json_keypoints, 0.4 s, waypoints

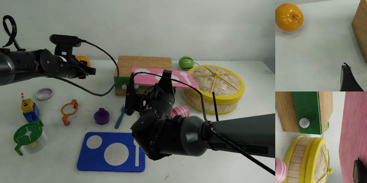R 402 -68 185, 93 -27 -25, 24 -9 97, 6. L 510 196 168, 77 -18 -61, -22 -97 0, 29. Camera 12 19 520, 74 -1 -67, -1 -100 1
{"right": {"points": [290.8, -36.4, 216.0, 399.3, -67.1, 172.9, 405.5, -69.3, 198.0]}, "left": {"points": [417.2, 217.3, 241.0, 504.1, 171.9, 167.7, 515.1, 219.7, 167.5]}}

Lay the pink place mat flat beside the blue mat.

{"right": {"points": [180.7, -98.3, 208.4, 286.7, -118.2, 154.9, 293.4, -122.2, 173.4]}, "left": {"points": [417.3, 216.5, 241.4, 504.0, 170.5, 167.9, 515.3, 219.5, 167.7]}}
